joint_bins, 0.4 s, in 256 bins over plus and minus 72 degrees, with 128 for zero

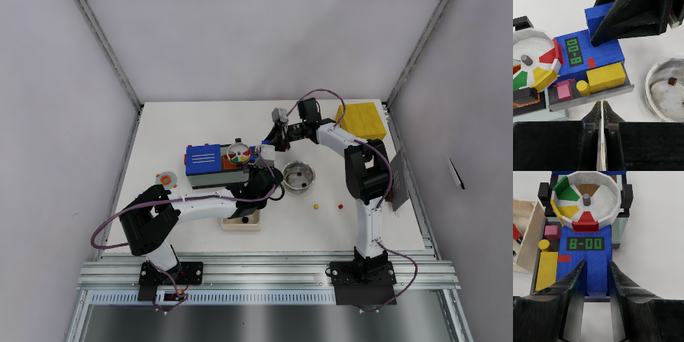R joints 19 124 91 -14 -71 -45, 413 1 147, -10 97 -24, 100 10 0, 22. L joints -60 95 53 8 -48 -23, 313 8 147, 93 -11 -36, -13 -99 -3, 0. Camera -177 15 966, 51 2 -86, 0 -100 -2

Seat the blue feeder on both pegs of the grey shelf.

128 128 129 127 128 127 126 128 128 128 128 128 128 0
